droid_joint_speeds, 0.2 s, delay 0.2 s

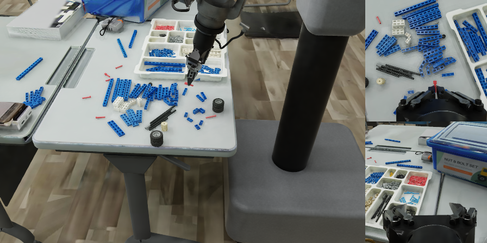R joints -125 68 70 136 31 -27 -25, 290 -334 122, 78 19 -60, 23 -97 -1, 88. L joints 126 39 -65 -127 -134 17 -39, 359 174 65, 24 -13 -96, -33 -94 5, 3. Camera 326 934 568, 5 -77 -64, -100 -7 0

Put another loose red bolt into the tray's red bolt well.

[0.00, 0.00, 0.00, 0.00, 0.00, 0.00, 0.00, 0.00, 0.15, 0.32, -0.19, 0.10, 0.11, -0.06, 0.13, 1.00]
